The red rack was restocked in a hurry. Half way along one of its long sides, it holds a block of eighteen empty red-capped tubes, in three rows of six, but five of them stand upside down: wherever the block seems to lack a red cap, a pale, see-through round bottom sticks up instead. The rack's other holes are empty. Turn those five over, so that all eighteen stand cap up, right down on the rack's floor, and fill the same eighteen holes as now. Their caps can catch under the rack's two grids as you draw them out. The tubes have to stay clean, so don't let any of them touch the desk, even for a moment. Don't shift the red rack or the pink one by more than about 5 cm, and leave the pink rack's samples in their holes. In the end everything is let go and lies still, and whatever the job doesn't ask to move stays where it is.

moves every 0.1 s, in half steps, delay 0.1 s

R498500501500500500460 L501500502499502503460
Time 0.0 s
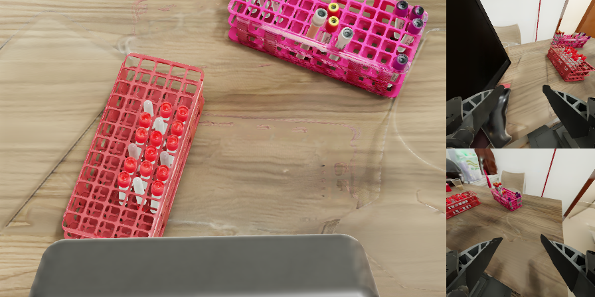C564 R599675313469558575592500539082e567657209 L397674309528559576593502464083e433657207

R498498501500500500460 L499498503500502504460
R489496501499496503460e521478477 L502494508500508512460e469474476
R483492502499494503477e532470471 L502492512497514520470e453464469
R474494498496488505489 L505494513495526532482
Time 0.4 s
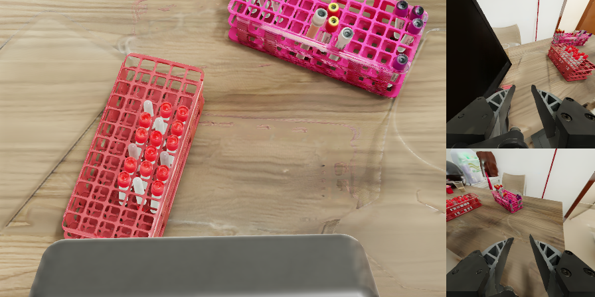C564 R598673314466557575591501541029e570655207 L397673311527561574591508460026e428654205

R465488503497486506500 L503490519494530540493
R456484508498482508500e540472489 L505486525494538547500e413444491
R448480508499480510500e548466487 L506484527492546552500e399428494
R441484505496476509500 L508490523487554555500
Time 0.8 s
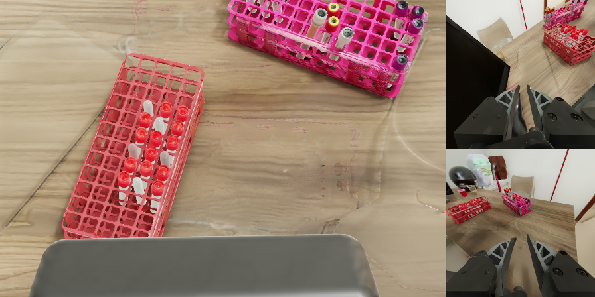C564 R589670315454556569586507551027e577650206 L397671315524572565571533438020e414645205

R434478509497474511500 L507488526487558555500
R427474513499472514500e552474512 L515486528487564555500
R423472513500470516500e559468516 L523486529486566553500e400402555
R421480507496468514500 L541488528484570550500e403390569
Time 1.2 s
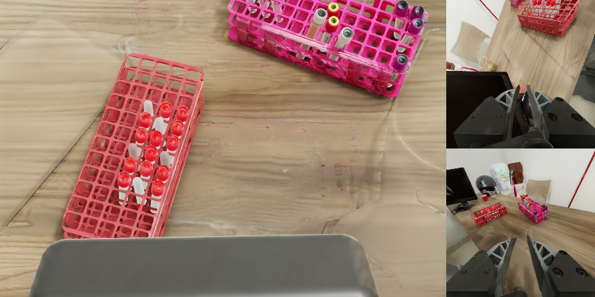C564 R575664317436550558573515567027e586647208 L400668321518585550522546414020e395630213

R419476510497468515500 L553494526480574547500
R415472515499468519500 L571498525479574541500
R415472515499466519500e559474550 L581498526478574539500
R415474515499466519500e562466555 L590500523477572533500
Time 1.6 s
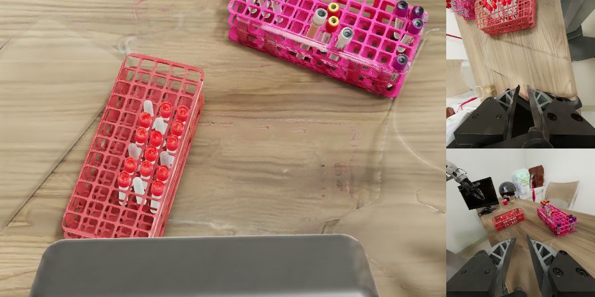C564 R560659319421543543556523580027e594645215 L411667325513594532470534411020e382612229

R415482512498466517500 L597502519479570528500
R414482513499468519500 L600508516480562522500
R415478515501468518500 L603514509479556521500
R416482514501468518500e530486584 L605518504480546518500
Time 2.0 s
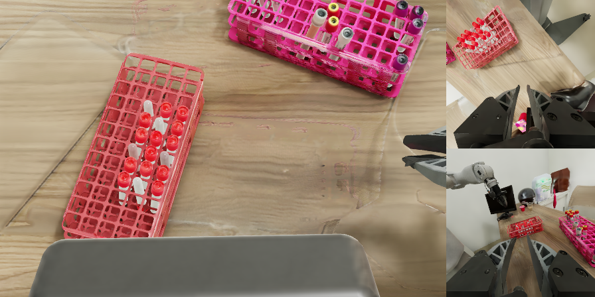C564 R542654322408531523532529590027e603641229 L431668329506599513429514431020e380589258

R419484515502468520500e523488588 L608520502482536512500
R424494512498470517500 L608522497488524507500
R425492514499472519500 L605522497491514505500
R428492515501474518500 L601522492493508504500
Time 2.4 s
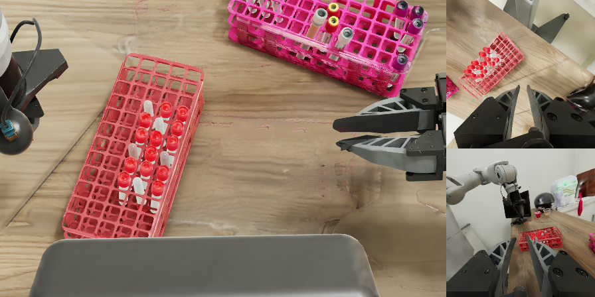C564 R526652324402518501507532594027e605642245 L452671330501600502415502447020e393577283

R433496514502476517500e472520577 L597522494
R441498512502478515500e477510570 L586522491
R448500510501480513500 L578520491
R456498508500484512500 L561516491
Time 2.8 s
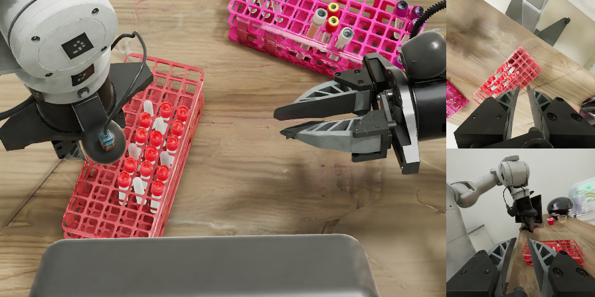C564 R512651326402505483486530594027e599647261 L472675329500600500414500448020e407576297

R464500509500488509500 L550514491
R474500507501492506500e495492532 L530510493
R482500505500494504500e506482527 L518506495
R492504502 L508502498
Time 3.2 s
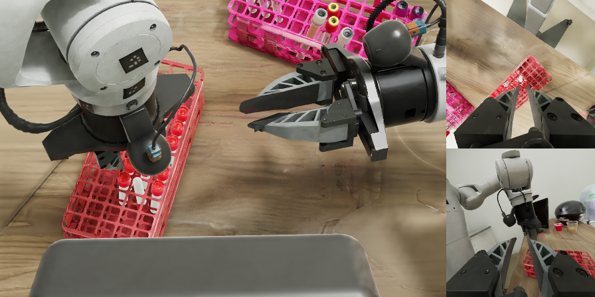C564 R506650328403500477477529593027e595648267 L479677327500600500414500449020e413576301

R496502502 L504502500e510486501
Le509486500
Re507490505
Re507490505
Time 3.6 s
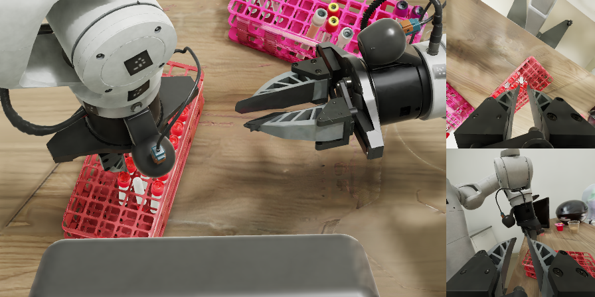C564 R505650328403499476477529593027e595647269 L479678327500600500414500449020e414575302

hold
hold
hold
hold
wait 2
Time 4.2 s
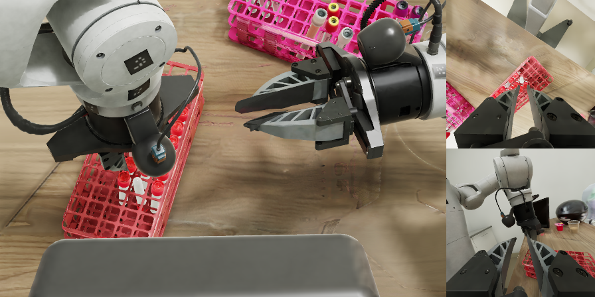C564 R505651328403500476477529593027e596646269 L479677327500600500414500449020e414575302

L498502501
L498504501
L496512502
L494520506
L495528503
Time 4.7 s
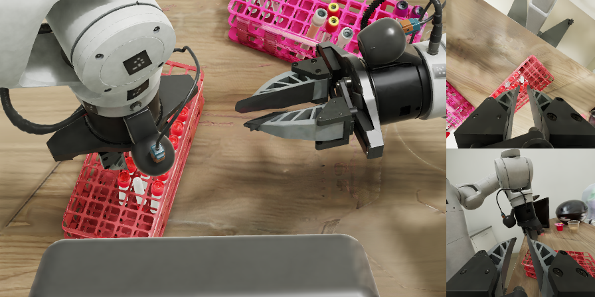C564 R505651328403500476477529593027e596646269 L479679328500600500414500449020e414575302

L496532500
L496536497e514502508
L498536496e517500511
L497534499
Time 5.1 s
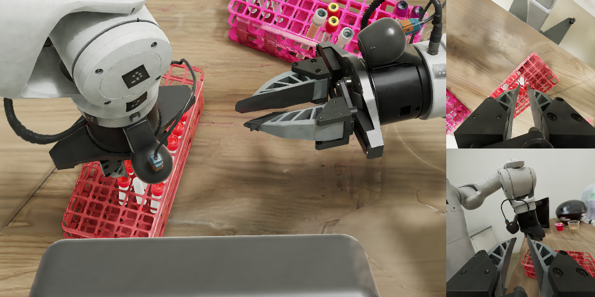C564 R505651328403500476477529593027e596646269 L478686328500600500414500449020e416577304

L500532500
L498532496
L498528496
L497520499e517494506
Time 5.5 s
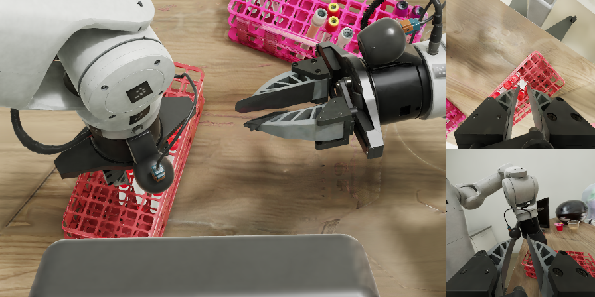C564 R505651328403500476477529593027e596646269 L478691329500600500414500449020e418579305

L497514499e519486505
L496504502
hold
L500500500500502500480
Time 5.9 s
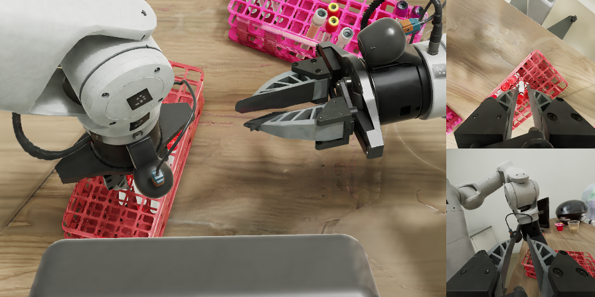C564 R505651328403500476477529593027e596646269 L478693329500600500414500449020e420578306

L500500500500502500480
L500500500500500500491
L500500500500500500491
L500500500500500500491
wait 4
L501496502
L501490502
L501486502
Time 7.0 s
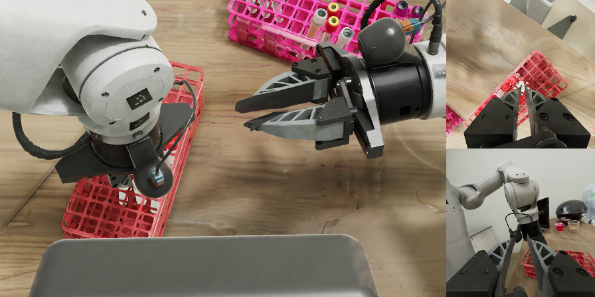C564 R505651328403500476477529593027e596646269 L478693329500600500414500449010e420577306

L500486500
L499492498
L497496499e505488497
Le506490499
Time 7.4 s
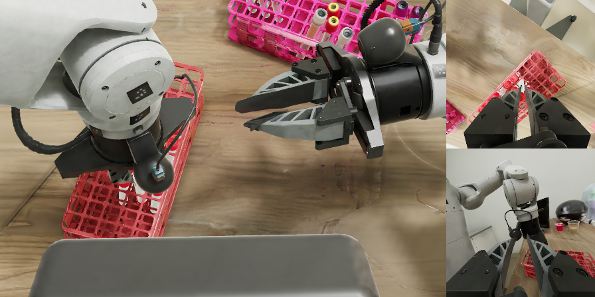C564 R505651328403500476477529593027e596646269 L478691329500600500414500449010e420576306

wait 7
L502498499
hold
L500492500
L500488500
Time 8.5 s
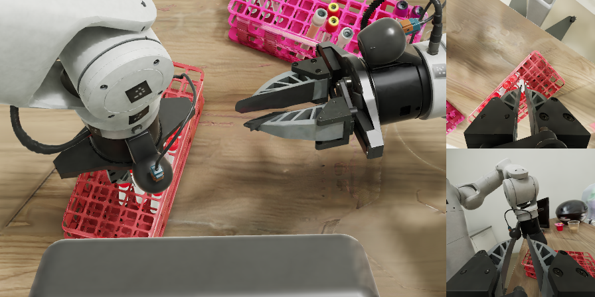C564 R505651328403500476477529593027e596646269 L478690329500600500414500450010e421575305

L500484500
L500480500
L501476502
L501476502
